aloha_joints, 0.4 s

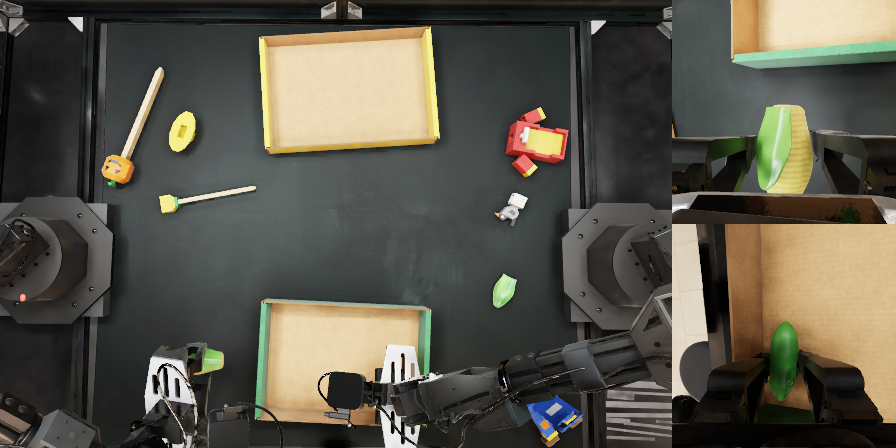R joints 26 20 22 12 29 22, -221 -72 20, -26 26 -93, 96 -4 -28, 26. L joints -47 3 29 30 69 -54, -148 196 109, 37 -25 -89, -92 2 -39, 39. Camera 1 3 847, 7 0 -100, 1 -100 0
[-0.816, 0.046, 0.508, 0.516, 1.213, -0.938, 0.58, 0.457, 0.349, 0.385, 0.206, 0.510, 0.376, 0.39]

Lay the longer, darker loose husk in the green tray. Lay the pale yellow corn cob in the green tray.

[-0.816, 0.046, 0.508, 0.516, 1.213, -0.938, 0.41, 0.457, 0.349, 0.390, 0.210, 0.505, 0.372, 0.55]
